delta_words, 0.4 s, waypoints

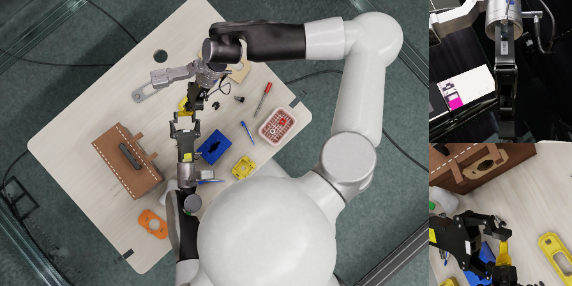R -73 1194 181, -36 85 -38, -22 32 92, 9. L -89 1236 155, -2 -17 99, 91 40 9, 48. Camera 1421, 0 100 6, 100 0 0

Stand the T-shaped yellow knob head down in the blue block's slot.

R right 0 tipaway 0 close 9 L right 0 tipaway 0 open 13
